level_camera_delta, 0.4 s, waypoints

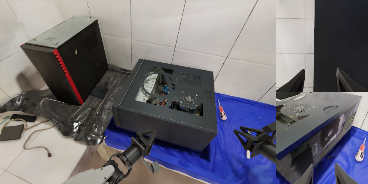R 423 521 268, -35 35 87, 93 0 37, 32. L 63 538 256, 72 7 69, -2 100 -7, 47. Base. Head 14 46. Camera 724, 0 73 68, 100 0 0

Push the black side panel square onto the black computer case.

R508495482501505501517 L500500500500500500501 B500500500
